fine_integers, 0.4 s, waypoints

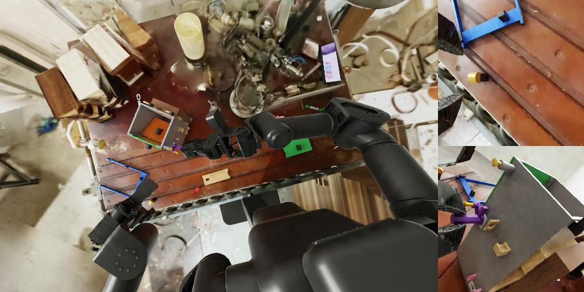R 315 278 138, 14 88 -45, 59 -44 -67, 14. L 126 507 92, -16 21 -97, -78 -63 -1, 55. Camera 288 136 700, 1 1 -100, -25 -97 -1
31535,27794,13783,-20064,-5744,-5433,1400,12648,50690,9224,-27099,12915,3528,5483

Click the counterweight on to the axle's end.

31535,27792,13783,-20065,-5729,-5448,0,12228,50269,8915,-27194,12895,3589,5430
